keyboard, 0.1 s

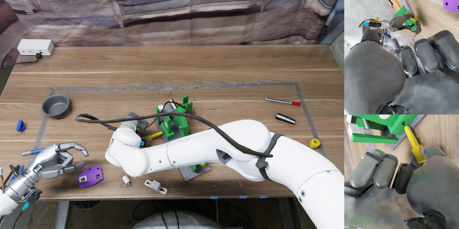R -94 854 481, 61 77 20, 39 -8 -92, 12, tips -38 -151 233, -38 -174 233, -14 -141 137, 7 -140 130, 21 -146 122. L -262 738 347, 98 21 -5, -1 26 97, 24, tips -58 153 218, -58 185 218, -25 149 131, -6 151 126, 10 156 118. Camera 877, 0 82 57, 100 0 0

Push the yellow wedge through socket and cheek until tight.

R> x12 L> z2
